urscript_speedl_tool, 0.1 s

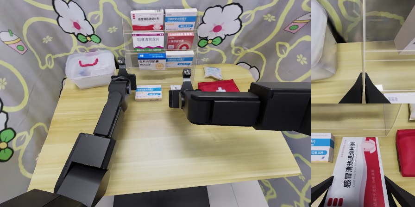R 108 491 319, 0 80 60, 100 -1 2, 75. L -139 513 447, -2 57 82, 100 1 2, 3. Base. Camera 577, -1 86 51, 100 1 0

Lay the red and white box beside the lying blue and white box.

speedl(in_tool([-0.049, -0.018, 0.020, 0.07, 0.55, -0.02]), a=5) # right
rq_move(73) # right
speedl(in_tool([0.000, 0.000, 0.000, 0.00, 0.00, 0.00]), a=5) # left
rq_move(255) # left
set_base([0.000, 0.000, 0.00])
